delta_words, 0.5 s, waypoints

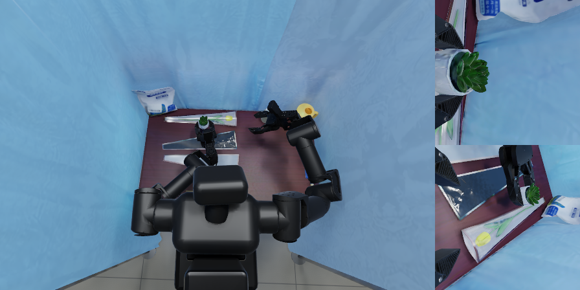R 189 1115 506, -71 67 23, 39 10 92, 84. L -75 1197 539, -21 32 92, 98 3 21, 60. Camera 1287, 0 95 32, 100 0 0

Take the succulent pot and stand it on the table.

R left 72 up 30 away 7 tipnear 7 ccw 6 tipright 7 open 1 L right 129 up 22 near 12 tipnear 5 cw 22 tipleft 5 close 18
